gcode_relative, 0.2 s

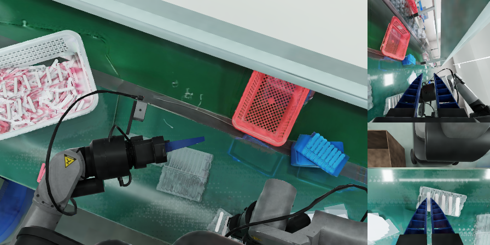R 203 -104 17, -17 0 -99, -2 100 0, 7. L 337 88 266, 55 -83 -7, -16 -18 97, 29. Camera 109 32 1129, 28 11 -95, 36 -93 0

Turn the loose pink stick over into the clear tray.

T1 G91 G1 X0.3 Y0.1 Z0.7 A0.0 B0.0 C0.0 S21.9
T2 G91 G1 X0.0 Y0.0 Z0.0 A0.0 B0.0 C0.0 S30.1
